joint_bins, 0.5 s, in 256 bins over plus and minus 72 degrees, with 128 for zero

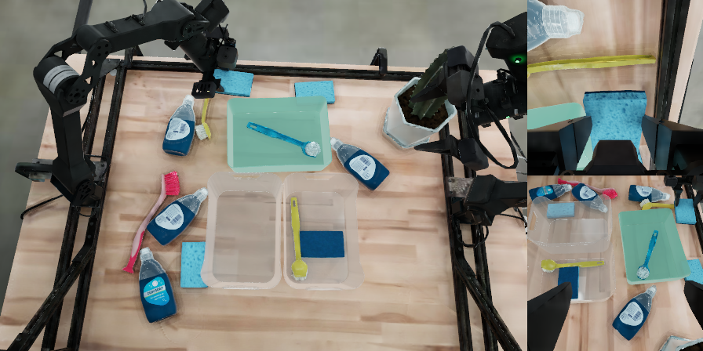R joints -25 67 97 -81 -17 -19, 59 -220 364, 0 68 -73, 100 0 0, 79. L joints 50 118 88 -50 15 56, 300 147 66, -3 -35 -94, 99 -12 1, 53. Camera -221 19 939, 30 1 -95, 5 -100 0

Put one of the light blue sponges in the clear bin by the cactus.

128 128 128 128 128 128 254 103 111 123 129 130 91 40
